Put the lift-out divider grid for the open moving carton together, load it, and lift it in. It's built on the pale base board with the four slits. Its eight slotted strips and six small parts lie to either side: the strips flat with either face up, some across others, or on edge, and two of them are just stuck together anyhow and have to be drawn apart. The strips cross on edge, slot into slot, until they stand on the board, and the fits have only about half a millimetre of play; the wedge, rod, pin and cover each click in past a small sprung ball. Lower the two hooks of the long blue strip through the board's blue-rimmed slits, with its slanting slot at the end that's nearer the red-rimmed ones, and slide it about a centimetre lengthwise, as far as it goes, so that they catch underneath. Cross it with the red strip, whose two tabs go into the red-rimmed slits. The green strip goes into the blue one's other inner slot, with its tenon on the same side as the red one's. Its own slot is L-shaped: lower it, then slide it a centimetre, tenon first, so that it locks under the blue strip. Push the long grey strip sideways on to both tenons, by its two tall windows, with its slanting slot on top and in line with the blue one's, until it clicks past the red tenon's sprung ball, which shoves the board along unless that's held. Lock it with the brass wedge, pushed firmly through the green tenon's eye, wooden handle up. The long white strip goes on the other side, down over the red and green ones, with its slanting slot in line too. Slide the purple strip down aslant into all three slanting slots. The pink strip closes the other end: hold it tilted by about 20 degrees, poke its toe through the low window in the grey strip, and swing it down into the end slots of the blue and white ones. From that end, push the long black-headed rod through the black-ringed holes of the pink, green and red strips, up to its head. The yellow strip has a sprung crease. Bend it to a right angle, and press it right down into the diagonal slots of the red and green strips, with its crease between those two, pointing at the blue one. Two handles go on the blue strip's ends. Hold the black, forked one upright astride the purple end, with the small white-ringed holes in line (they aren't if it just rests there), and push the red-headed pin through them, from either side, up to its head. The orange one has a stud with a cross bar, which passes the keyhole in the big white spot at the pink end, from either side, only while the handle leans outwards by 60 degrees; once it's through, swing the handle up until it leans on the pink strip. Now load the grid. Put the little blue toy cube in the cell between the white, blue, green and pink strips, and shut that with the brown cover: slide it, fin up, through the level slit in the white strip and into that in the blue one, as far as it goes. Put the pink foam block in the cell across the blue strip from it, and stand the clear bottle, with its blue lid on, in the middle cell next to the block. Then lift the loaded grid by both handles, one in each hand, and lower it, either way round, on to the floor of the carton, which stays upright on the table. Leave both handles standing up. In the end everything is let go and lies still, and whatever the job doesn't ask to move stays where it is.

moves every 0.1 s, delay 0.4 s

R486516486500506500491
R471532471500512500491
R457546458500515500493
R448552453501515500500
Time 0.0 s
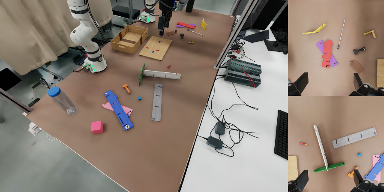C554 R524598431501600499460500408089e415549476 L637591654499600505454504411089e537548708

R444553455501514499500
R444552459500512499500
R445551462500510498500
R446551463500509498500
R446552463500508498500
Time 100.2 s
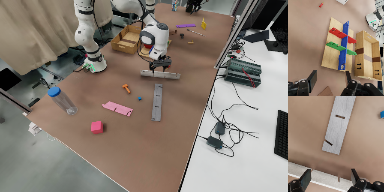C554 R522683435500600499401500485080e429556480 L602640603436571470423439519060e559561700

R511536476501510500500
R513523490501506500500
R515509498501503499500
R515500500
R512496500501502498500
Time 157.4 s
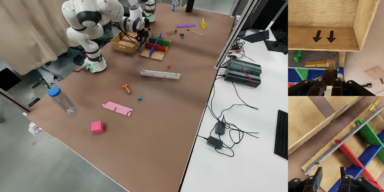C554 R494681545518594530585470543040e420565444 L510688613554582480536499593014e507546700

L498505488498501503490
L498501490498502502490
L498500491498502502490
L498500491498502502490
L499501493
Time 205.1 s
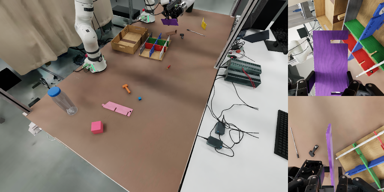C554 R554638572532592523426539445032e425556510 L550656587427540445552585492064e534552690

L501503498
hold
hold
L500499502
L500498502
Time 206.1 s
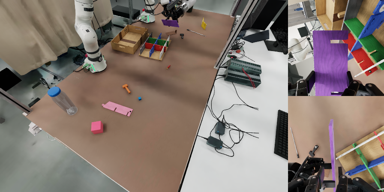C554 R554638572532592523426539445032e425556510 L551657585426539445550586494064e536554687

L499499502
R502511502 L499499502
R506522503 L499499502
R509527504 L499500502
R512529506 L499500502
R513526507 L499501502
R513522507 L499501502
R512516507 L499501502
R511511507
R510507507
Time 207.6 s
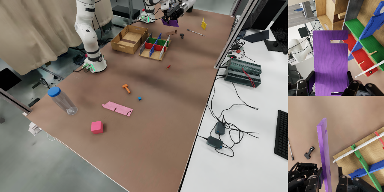C554 R556649572531592522426538445032e428559513 L551657585426539446550586494064e535553688

R508503506
R507502504
R505501502
R503500499
R501499498
R499499498
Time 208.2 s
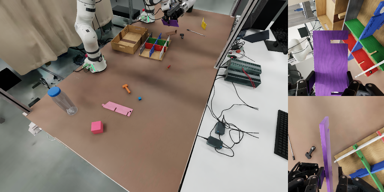C554 R557649574532592523426539445032e429559513 L551657585426539446550586494064e535553688

R498499499
R498499500
R498499500
R498499499
R498499499
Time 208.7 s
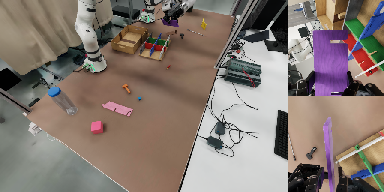C554 R558649574532592523426539445032e431560514 L551657585426539446550586494064e535553688

R498499499
R498499499
R497499500
R496498502
R496498502
R497498501
R497498500
R497499500
R497499500
R497499500
R497499500
R497500499
R497500499
R497501499
R497501499
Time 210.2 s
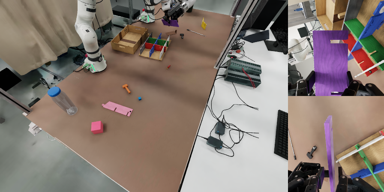C554 R558649575532592523426540445032e430560514 L551657585426540446550586494064e535553688

R498501499
hold
hold
hold
hold
hold
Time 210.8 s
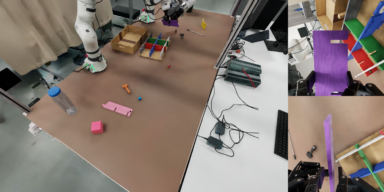C554 R558649575532592523426539445032e430560514 L551657585426540446550586494064e535553688

R501500499500501500468
R501500499500501500468
R500500500500500500470
R500500500500500500480
R500500500500500500489
R500500500500500500493
R500500500500500500493
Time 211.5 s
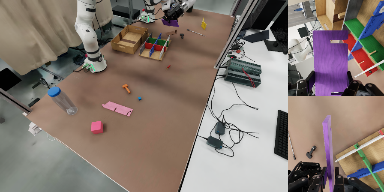C554 R557649575532592523426539445011e430560514 L551657585426540446550586494064e535553688

R500500500500500500493
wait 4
L500500499500500500520
L500500499500500500520
L500500499500500500520
L500500499500500500514
L500500499500500500505
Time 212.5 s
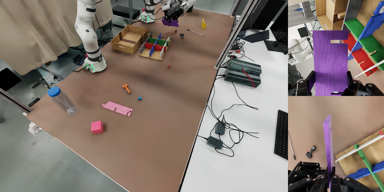C554 R557649575532592523426539445007e430560514 L551657585426540446550586494064e535553688

hold
hold
hold
hold
hold
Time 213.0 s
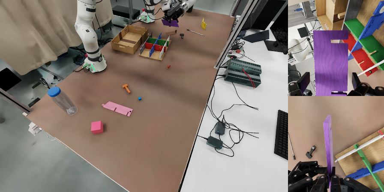C554 R557649575532592523426539445007e430560514 L551657585426540446550586494084e535553688

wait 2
L509495506
L517491512
L525487518
L530483523
R493503493495495506493 L522484520
R485506485490490513493 L512487514
R475509473486486518493 L503491509500501503500
R470511464485483521493 L498493506500502503500
R464518455486481522493 L499495505
R460524450487481523493 L501496504
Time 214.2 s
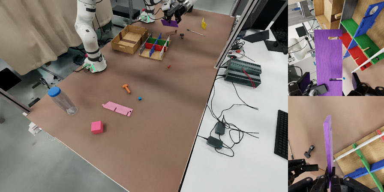C554 R555650574528594521425535443007e430560513 L559654590428541444553585495084e537553690

R457530447489480524493 L502498502
R454534447490480524493 L502499501
R456538451491480525493
R457541454492480526493
R465544464494481525493
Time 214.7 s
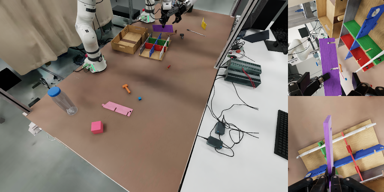C554 R536656556493600503434498425007e432560511 L559652591426539445551586493084e537553690

R474545472495482525493
R489542484498487517493
R501538494500491510493
R507532500501494504493
R508527502502496502493
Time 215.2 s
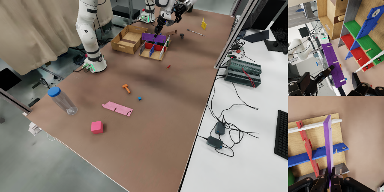C554 R518669537462592486456469415007e436564511 L559652591426539445550586494084e537553691

R509518503503496501493
R511512503503496500493
R511508503503497499493
R511507503503497499493
R511507503503497499493
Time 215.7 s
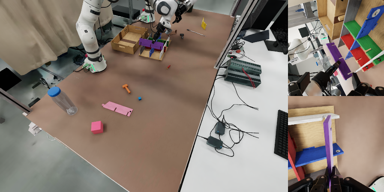C554 R515679535455587482463463414007e442570514 L559652591426539445550586494084e537553691

R510507503503497499493
R509507502502498500493
R506506501
R504504501
R502502501
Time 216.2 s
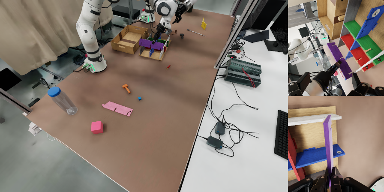C554 R516680535456588482464464414007e443571514 L559652591426539445550586494084e537553691

hold
R499498501
R498497500
R498498499
R497498499
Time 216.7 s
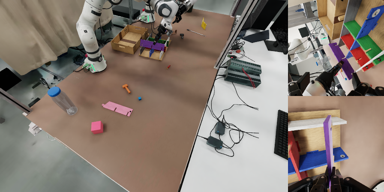C554 R518682536456588483465466413007e445573514 L559652591426539445550586494084e537553691

R497498499
R497498499
R497498499
R497498499
R498498499
R499498499
R499498499
R499500499500499499493
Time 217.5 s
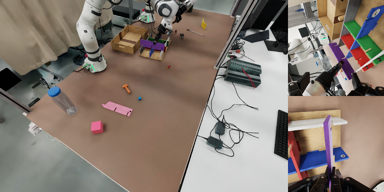C554 R518682536456588483466466413007e445573514 L559652591426539445550586494084e537553691

R499502498
R499504498
R499505498
R499505498
R499505498
R499505499
R500504499
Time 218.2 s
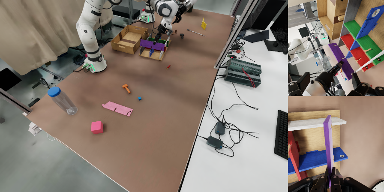C554 R518682535456588482466465413007e445573514 L559652591426539445550586494084e537553690

R500504499
R500504499
R501504499
R500502500
hold
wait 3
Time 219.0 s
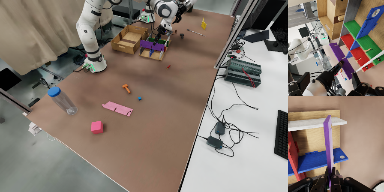C554 R518683535456588482466465412007e445572514 L559652591426539445550586494084e537553690

hold
hold
hold
R500502500
R501503500
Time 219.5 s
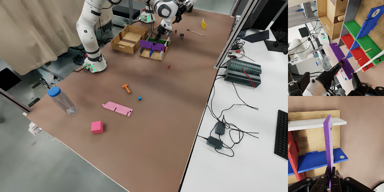C554 R518683535456588483466466412007e444572513 L559652591426539446550586494084e537553690

R500504500
R500504499
R501504499
R501504500
R502503500
R502503501
R501503500
R501503500
R501504500
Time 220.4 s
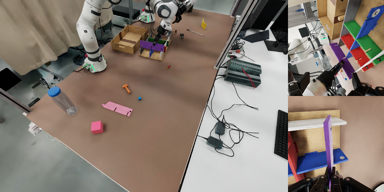C554 R517684535457588483466466412007e444572513 L559652591426539446550586494084e537553690

R501504499
R501505499
R501505499
R501505499
R501504500
R501503500
R501503500
R501503500
R501503500
R501503500
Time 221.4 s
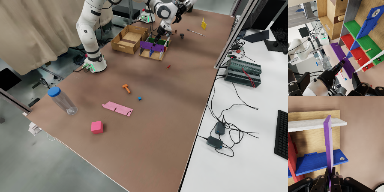C554 R517685534457588483466466412007e444572513 L559652591426539446550586494084e537553690

R501502500
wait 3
R501499501
R501499501
R501499501
R501503500
